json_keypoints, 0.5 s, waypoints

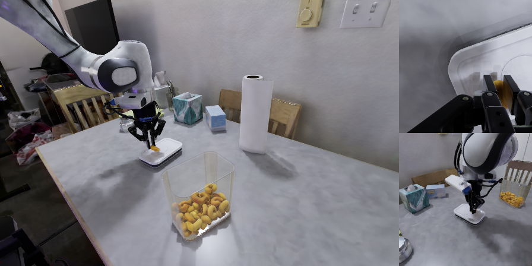R 607 141 68, 0 1 -100, 97 -24 -1, 15. Camera 289 -425 440, 63 61 -48, 68 -73 -5
{"arm": {"points": [607.5, 140.1, 187.8, 589.9, 145.3, 67.9, 624.2, 136.8, 67.7]}}

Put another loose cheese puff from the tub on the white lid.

{"arm": {"points": [607.8, 140.1, 189.9, 575.8, 148.2, 70.2, 637.6, 132.7, 69.6]}}
